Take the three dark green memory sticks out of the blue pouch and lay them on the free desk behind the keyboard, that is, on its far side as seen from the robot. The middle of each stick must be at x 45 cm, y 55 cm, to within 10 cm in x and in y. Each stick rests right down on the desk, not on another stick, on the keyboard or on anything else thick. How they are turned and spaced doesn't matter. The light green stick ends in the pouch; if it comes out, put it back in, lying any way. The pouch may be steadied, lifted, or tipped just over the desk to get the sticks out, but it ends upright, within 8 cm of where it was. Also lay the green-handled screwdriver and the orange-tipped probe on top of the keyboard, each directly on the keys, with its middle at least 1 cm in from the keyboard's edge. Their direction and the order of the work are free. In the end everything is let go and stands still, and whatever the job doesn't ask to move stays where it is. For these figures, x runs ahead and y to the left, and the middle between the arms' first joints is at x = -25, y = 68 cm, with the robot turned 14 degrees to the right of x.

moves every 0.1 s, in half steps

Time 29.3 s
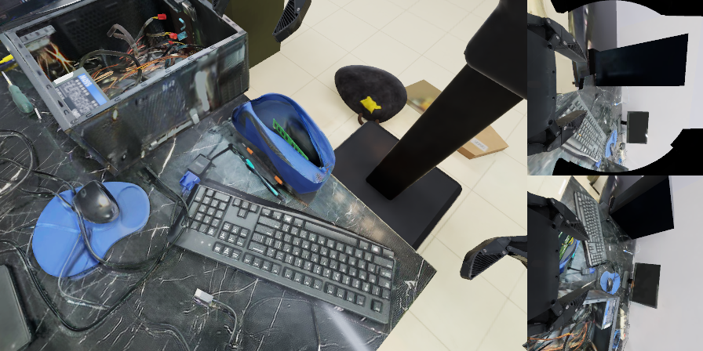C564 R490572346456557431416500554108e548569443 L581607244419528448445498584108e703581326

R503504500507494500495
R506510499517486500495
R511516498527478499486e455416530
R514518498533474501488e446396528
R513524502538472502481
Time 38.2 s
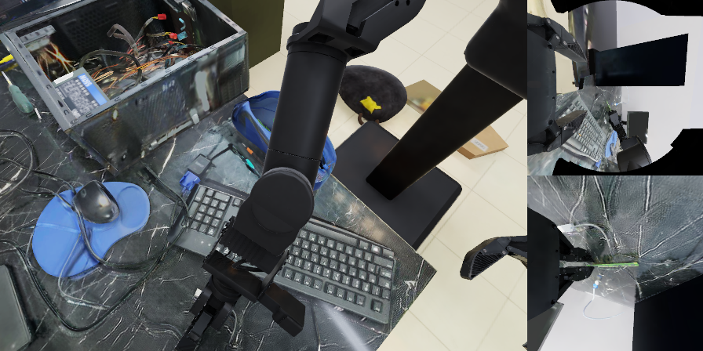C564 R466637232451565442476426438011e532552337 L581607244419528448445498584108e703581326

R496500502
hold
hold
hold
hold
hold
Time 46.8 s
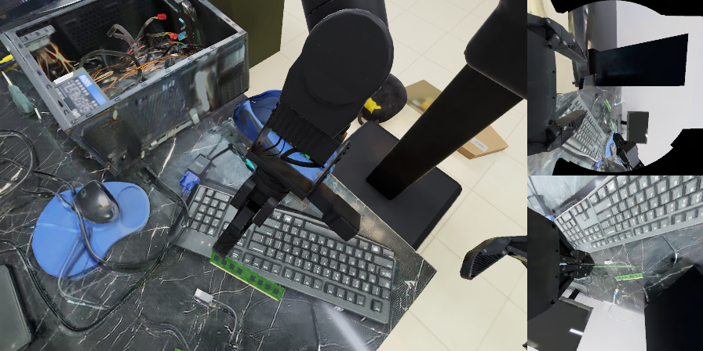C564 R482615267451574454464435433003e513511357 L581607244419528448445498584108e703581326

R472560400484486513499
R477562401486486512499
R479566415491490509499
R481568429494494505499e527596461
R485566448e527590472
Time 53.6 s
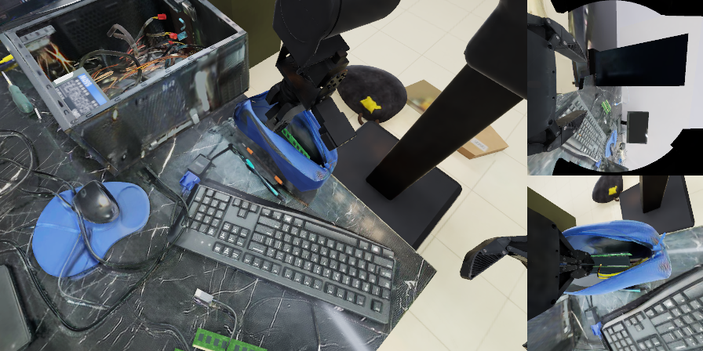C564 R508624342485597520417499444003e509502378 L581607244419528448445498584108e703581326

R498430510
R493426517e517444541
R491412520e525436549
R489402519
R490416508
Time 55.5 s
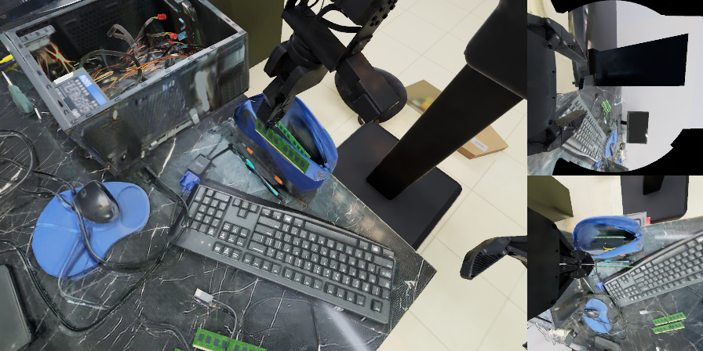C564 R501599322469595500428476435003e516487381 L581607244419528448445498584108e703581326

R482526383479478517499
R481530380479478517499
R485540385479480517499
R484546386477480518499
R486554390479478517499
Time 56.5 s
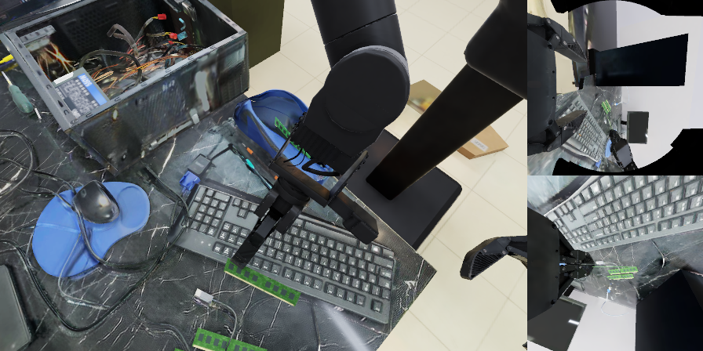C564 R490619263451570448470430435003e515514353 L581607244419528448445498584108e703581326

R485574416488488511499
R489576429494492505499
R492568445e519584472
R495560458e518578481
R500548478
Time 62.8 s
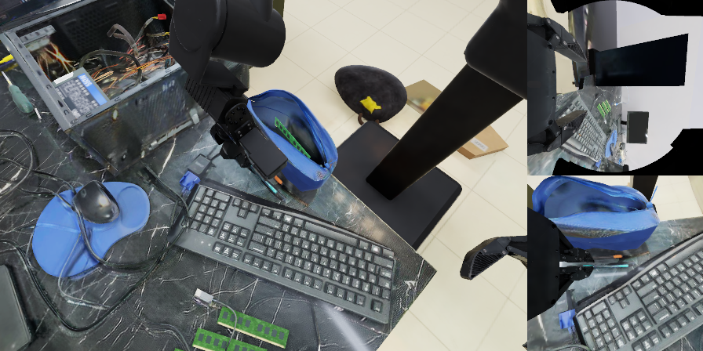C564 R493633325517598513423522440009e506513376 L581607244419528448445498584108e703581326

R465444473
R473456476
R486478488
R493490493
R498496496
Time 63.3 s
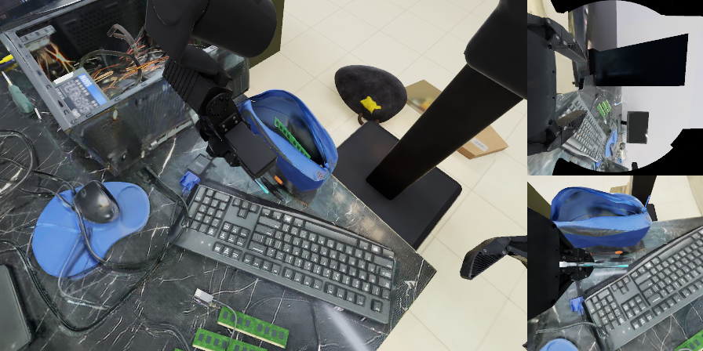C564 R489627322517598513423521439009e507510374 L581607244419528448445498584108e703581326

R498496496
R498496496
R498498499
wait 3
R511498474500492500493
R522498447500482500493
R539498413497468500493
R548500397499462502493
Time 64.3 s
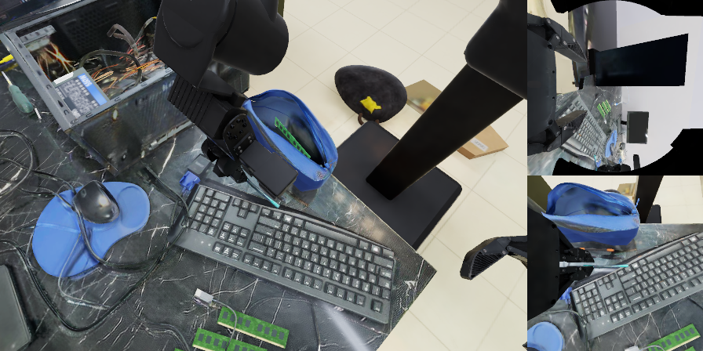C564 R494625309514598514434520428009e510511366 L581607244419528448445498584108e703581326

R556498385499458502493
R555500382497458500493
R552510387497464500493
R549518391499468502493
R542536415500480500493
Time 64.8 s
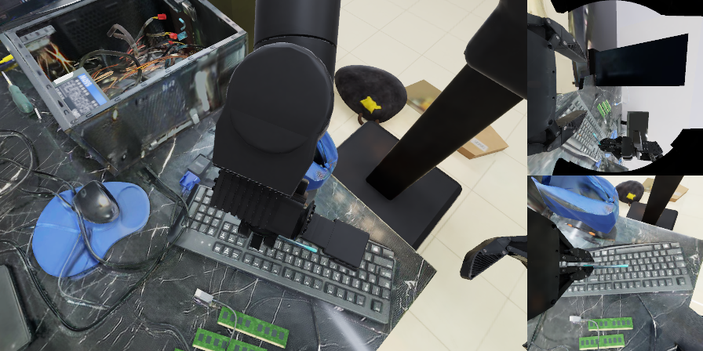C564 R506626281507598516460517410009e519518345 L581607244419528448445498584108e703581326

R534548434500490500493
R517546468e516562477
R514538488e503550495
R508522499500502497514
R503510502500502497513
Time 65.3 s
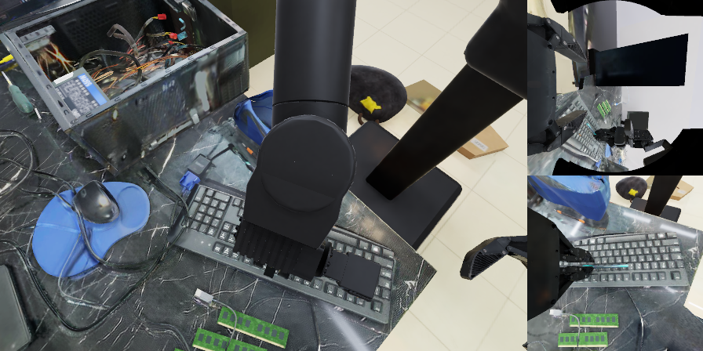C564 R509634274506598516463517409013e523528339 L581607244419528448445498584108e703581326

R499502502500502500510
hold
hold
hold
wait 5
R502474501
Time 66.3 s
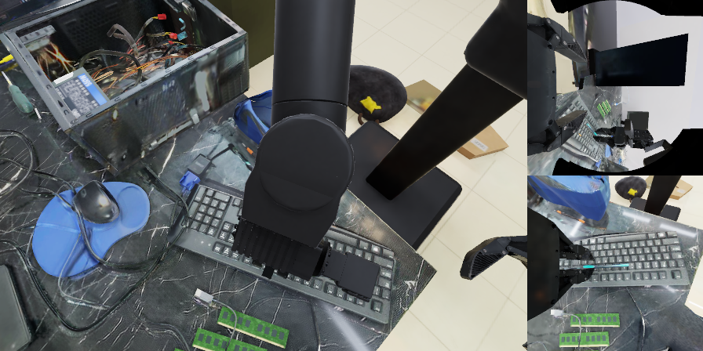C564 R509634275507598516462518409020e522528340 L581607244419528448445498584108e703581326

R500448503
R487442518498504499500
R479450537498510499500
R466472574501518498500
R459486598503524500500e449474587
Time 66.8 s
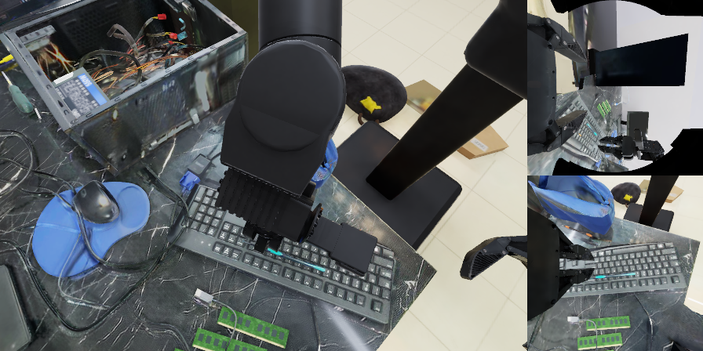C564 R507625282509598516457518412020e517519347 L581607244419528448445498584108e703581326

R453494616503528500500e447480600
R460496616501526498500
R458492617501526498500
R454494619502528497500
R454494614501528498500
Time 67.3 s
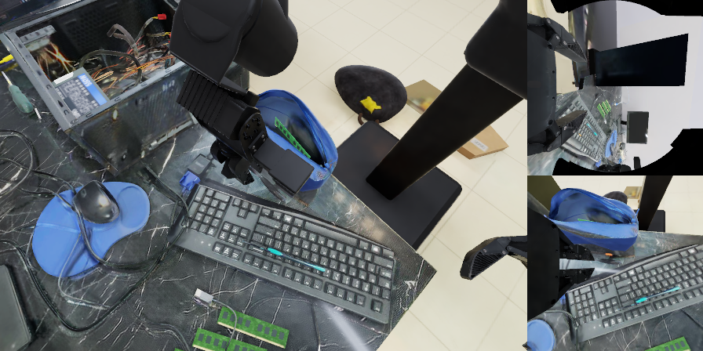C564 R495624315514598516435521427020e507514374 L581607244419528448445498584108e703581326

R457496611503526500500
R468496588501520498500
R475496563501516498500
R487496530500508500500
R493496510
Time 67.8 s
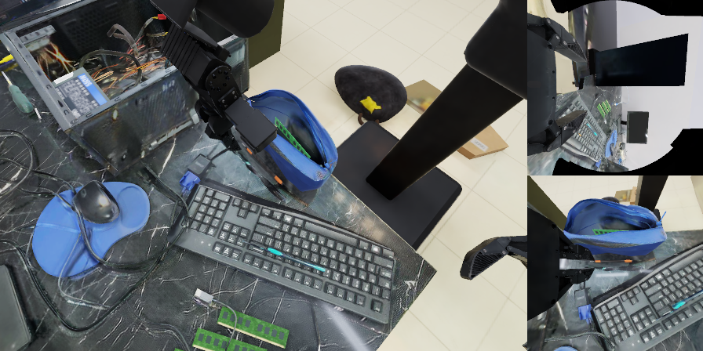C564 R489624331518597515426523437020e505513388 L581607244419528448445498584108e703581326

R498496499
R497498500
R497498500
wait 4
R510518502499500502500
R520536507498500503500
R532550513498500503500
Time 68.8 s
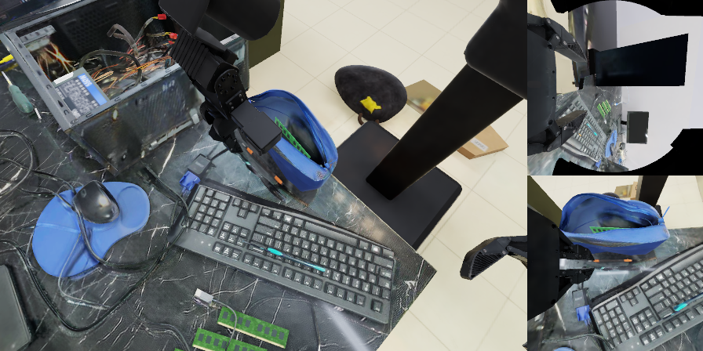C564 R490628332515598513426519436020e505514389 L581607244419528448445498584108e703581326

R536554515496500502500
R532548513
R525540510500500500500
R515530506
R514524505
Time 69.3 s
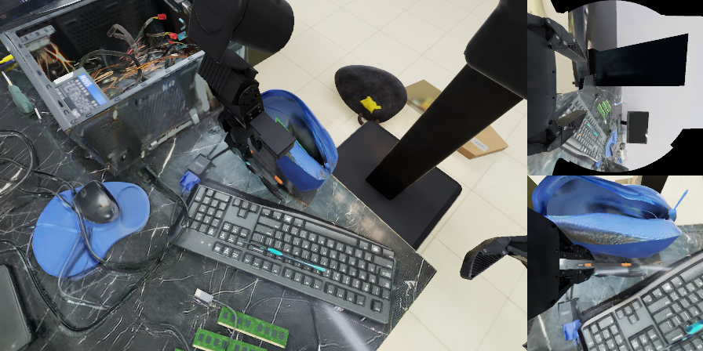C564 R495638334513599511425517436020e504519390 L581607244419528448445498584108e703581326

R509522504
R509524504
R508516503500500500481
R505508503501500498481
R507506505501500498487
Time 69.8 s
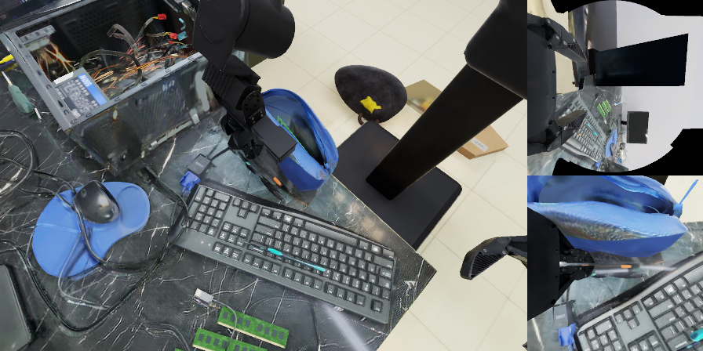C564 R496640334513599511425517436008e504520389 L581607244419528448445498584108e703581326

R505506503501500498494
R505504503501500498494
R505504503501500498494
R498486499
R495468494
R476446478
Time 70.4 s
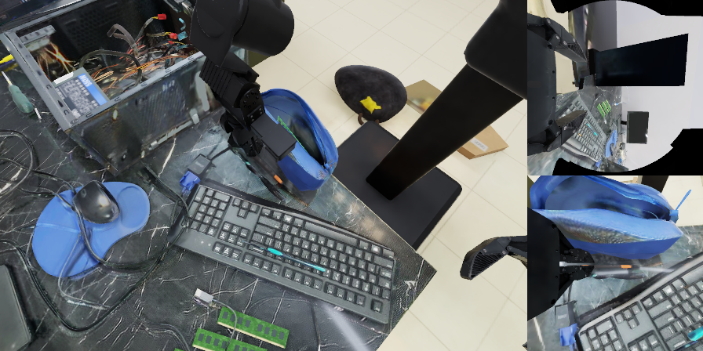C564 R496637334515598512426519436008e504519389 L581607244419528448445498584108e703581326

R466434469
R464442468
R472456471
R484476484
R491488491
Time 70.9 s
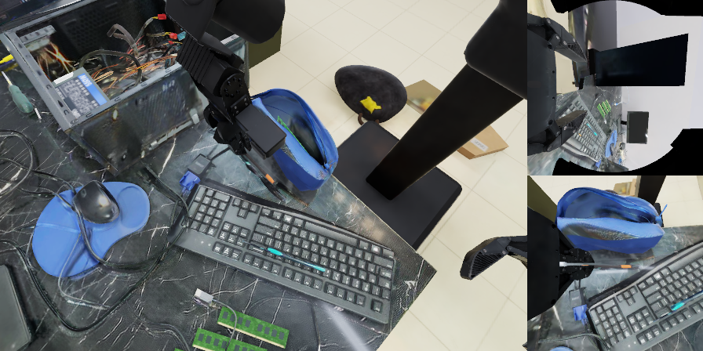C564 R491628330514598512425518436008e505515388 L581607244419528448445498584108e703581326

R496494495
R496494495
R496494495
R496496495
R498498496
hold
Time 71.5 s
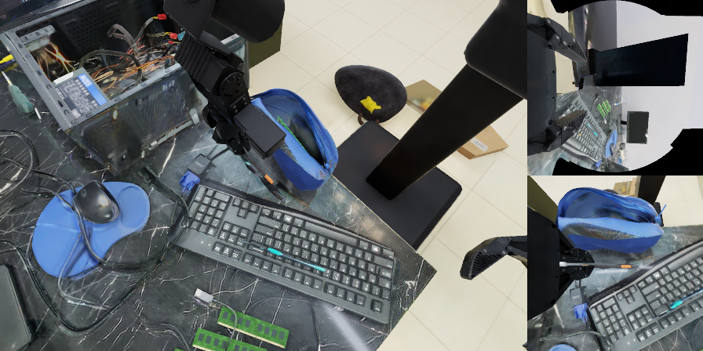C564 R490627329514598511425518436008e505514387 L581607244419528448445498584108e703581326

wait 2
R508498479499490502494
R514498456499482502494
R524496427499470502494
R528498410499464502494
R535496398497460500494
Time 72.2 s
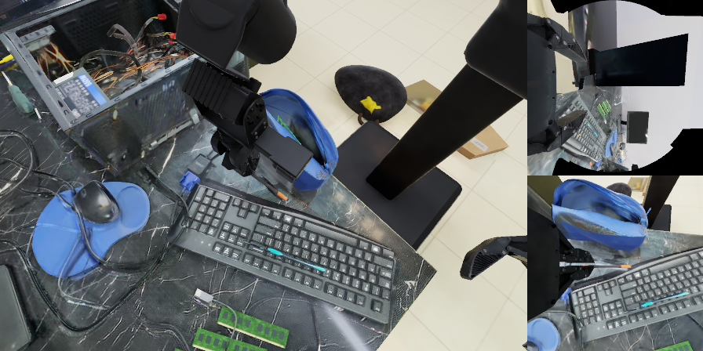C564 R495626313509599512442516420008e506514375 L581607244419528448445498584108e703581326

R534498395497458500494
R531512402499466502494
R530526409499474502494
R524538434500486500494
R519544452
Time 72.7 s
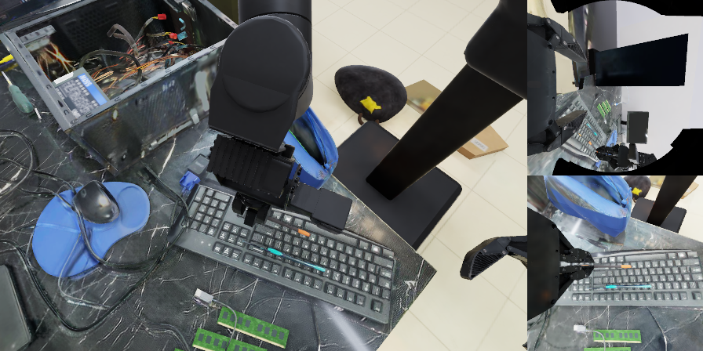C564 R501630291505599512461513409008e511519357 L581607244419528448445498584108e703581326

R510540478
R507532493
R502516501500498500514
R502508501500498500511
R502504501500500500509
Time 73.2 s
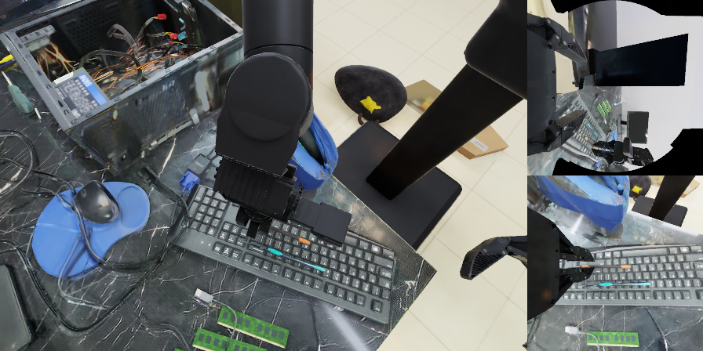C564 R502634289505599513462514408016e513523354 L581607244419528448445498584108e703581326

R502504501
R500504503
R500504503
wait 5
R500474500
R500450500
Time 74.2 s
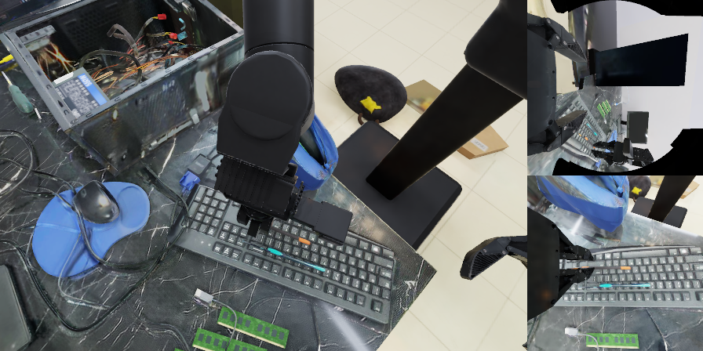C564 R502633290506599513462514409017e512522356 L581607244419528448445498584108e703581326

R494414505493500503531
R488392514488500504531
R485382519484500506540
R483384520483500507537
R490410518487500505540
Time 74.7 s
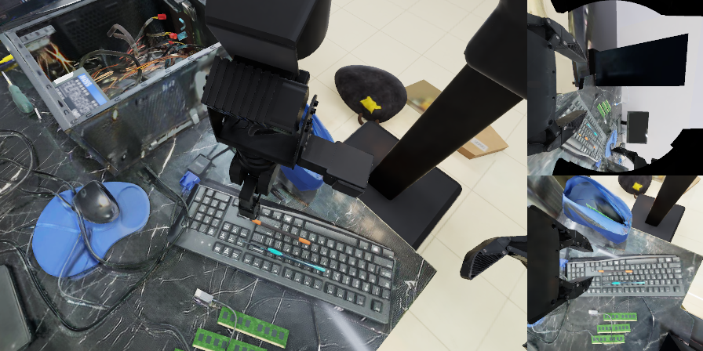C564 R500609294502600503461504408069e509507369 L581607244419528448445498584108e703581326

R491432513489500505528
R497466505495498504515
R497486500497500500505
hold
hold
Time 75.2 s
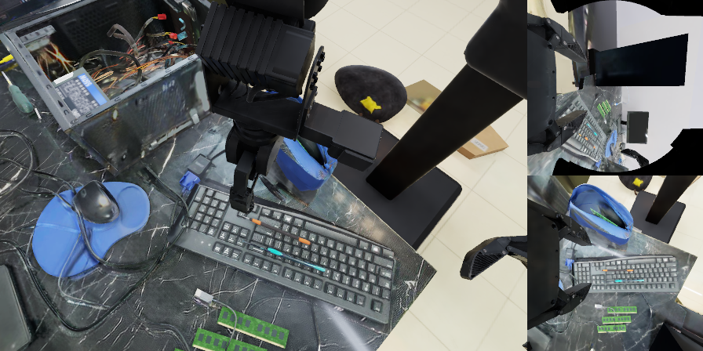C564 R499603296500600500461500408090e509503375 L581607244419528448445498584108e703581326

hold
hold
hold
hold
hold
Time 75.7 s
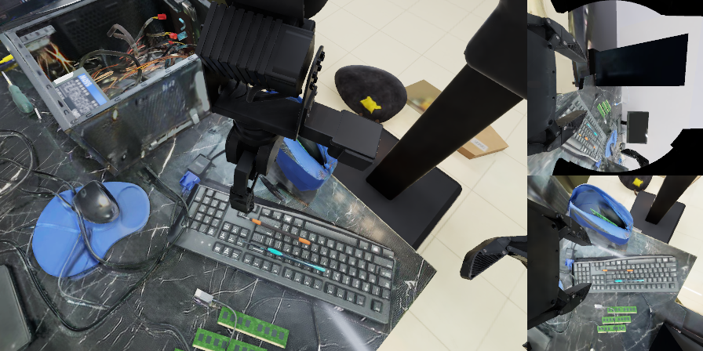C564 R499603296501600500461500408090e509503375 L581607244419528448445498584108e703581326

hold
hold
hold
hold
hold
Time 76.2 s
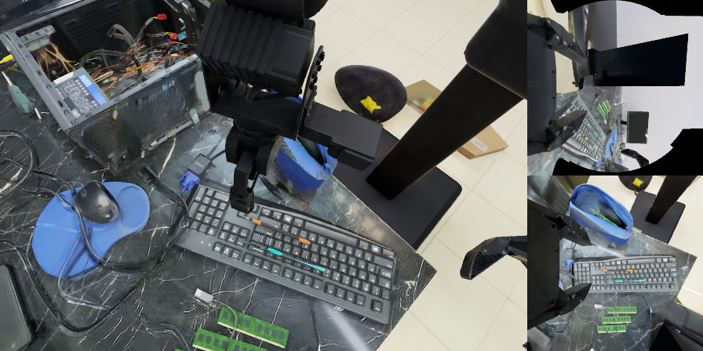C564 R499603296501600500461500408090e509503375 L581607244419528448445498584108e703581326

done
